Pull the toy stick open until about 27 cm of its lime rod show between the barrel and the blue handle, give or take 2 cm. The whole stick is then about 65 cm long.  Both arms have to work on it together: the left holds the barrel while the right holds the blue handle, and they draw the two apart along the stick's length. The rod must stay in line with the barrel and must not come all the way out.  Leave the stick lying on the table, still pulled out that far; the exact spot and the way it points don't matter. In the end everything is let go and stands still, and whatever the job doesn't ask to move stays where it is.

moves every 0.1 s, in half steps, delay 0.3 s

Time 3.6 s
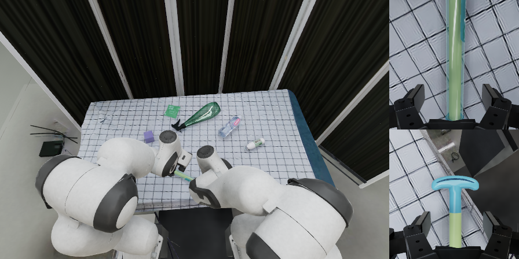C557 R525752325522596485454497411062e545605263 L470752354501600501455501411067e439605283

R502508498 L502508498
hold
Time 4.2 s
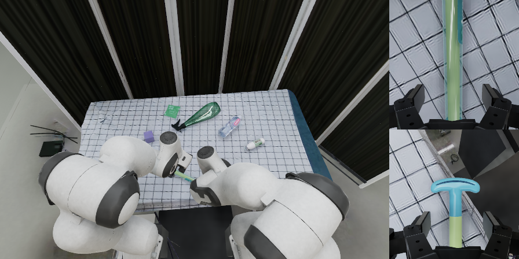C557 R525754325523596484454496412062e545605266 L470754353501600500453500412067e440605284

R515528491 L500532502
R517528489 L500534500
R515534487 L498540500
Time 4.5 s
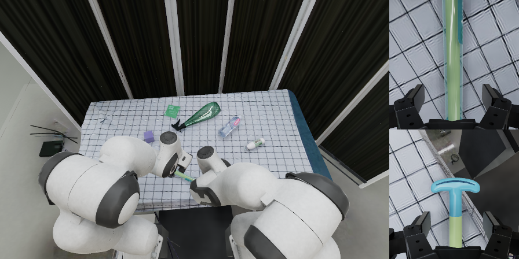C557 R525754325523596484454496411062e545605266 L470754354501600500453500412067e440605285

R511534489 L498538500
R509532491 L496534504498494502500
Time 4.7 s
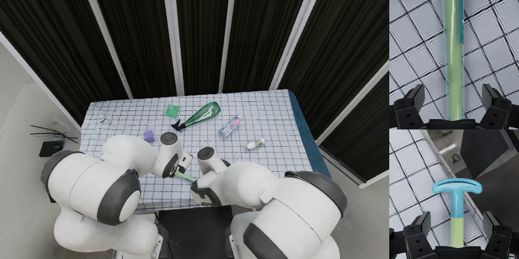C557 R526756325523596485454497411062e545605268 L470756354501600500452501412067e440605287

R507528491 L494528506498494500500
R505526492 L495524508500492500500
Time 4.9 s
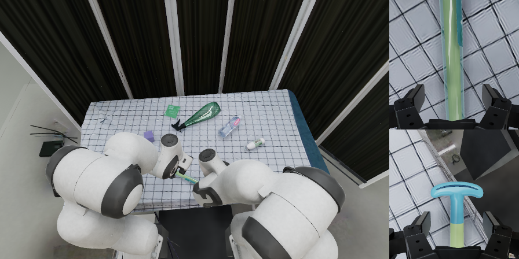C557 R528758324523596485454497411062e544605270 L471758353501600500451500413067e441606290

R506518494 L493516511500494500500
R506516494 L493514511500494500500
